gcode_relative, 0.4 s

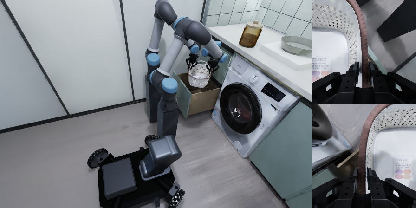R 568 76 549, 2 -8 -100, -78 62 -7, 14. L 402 223 547, -29 -15 -94, -79 59 15, 16. Camera -381 -1042 1438, 22 68 -70, 95 -31 0

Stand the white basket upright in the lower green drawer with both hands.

T1 G91 G1 X8.3 Y27.9 Z-0.1 A0.1 B0.1 C2.2 S0.3
T2 G91 G1 X3.3 Y20.8 Z0.1 A-0.2 B0.2 C2.4 S0.1
